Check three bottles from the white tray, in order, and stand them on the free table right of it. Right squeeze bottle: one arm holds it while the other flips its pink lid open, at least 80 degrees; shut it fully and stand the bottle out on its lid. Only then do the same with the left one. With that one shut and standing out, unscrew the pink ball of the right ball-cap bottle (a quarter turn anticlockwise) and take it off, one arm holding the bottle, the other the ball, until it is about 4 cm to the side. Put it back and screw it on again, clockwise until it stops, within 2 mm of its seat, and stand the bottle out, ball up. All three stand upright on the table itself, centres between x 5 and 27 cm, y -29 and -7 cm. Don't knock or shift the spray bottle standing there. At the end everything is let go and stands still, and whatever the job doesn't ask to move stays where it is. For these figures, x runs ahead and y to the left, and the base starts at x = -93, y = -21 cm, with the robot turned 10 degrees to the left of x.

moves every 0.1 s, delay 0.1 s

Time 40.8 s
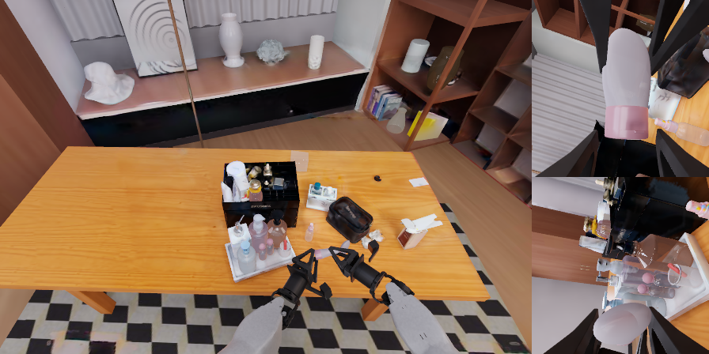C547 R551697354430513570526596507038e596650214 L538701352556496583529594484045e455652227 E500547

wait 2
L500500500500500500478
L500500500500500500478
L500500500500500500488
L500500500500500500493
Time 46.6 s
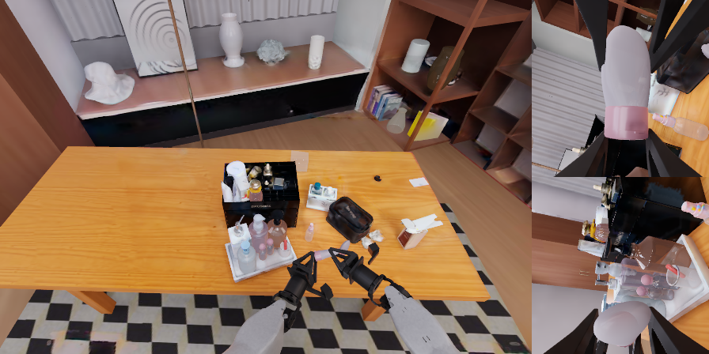C547 R551698353433513573525597506038e601649214 L538702352553497585530594484030e455652226 E500547

L503500501
L503499500499500499490
L502499501
L502499500500500500504
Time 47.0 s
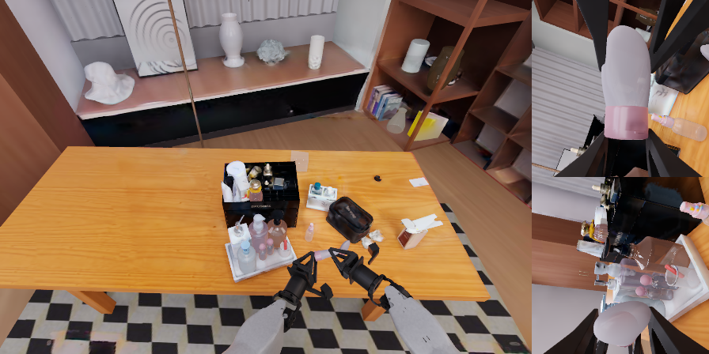C547 R551698353433514573526597505038e601649214 L538702352554498584530594483030e455652226 E500547

hold
L500499500500500500490
L500499500500500500516
L500500500500500500516
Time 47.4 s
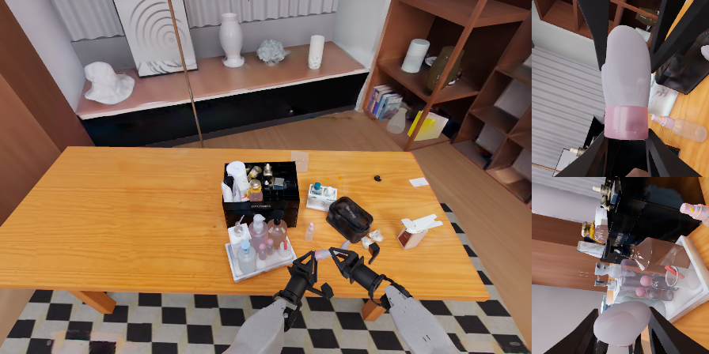C547 R551698353433513573525597505038e601649214 L538702352553498585531594483031e456652226 E500547

L500501500500500501512
R501502500 L497504500
R501502500 L497504500
R501502500 L498503500
L499502500
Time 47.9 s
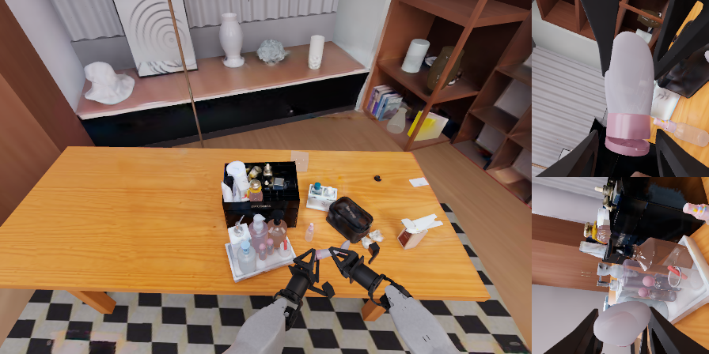C547 R551697353433513573524597506038e601649214 L539701352554497584532593483044e456652226 E500547

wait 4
L491503499
L482505498
R501502502501500497490 L466507494497501498500
R501504503502499493490 L453507492494502496500
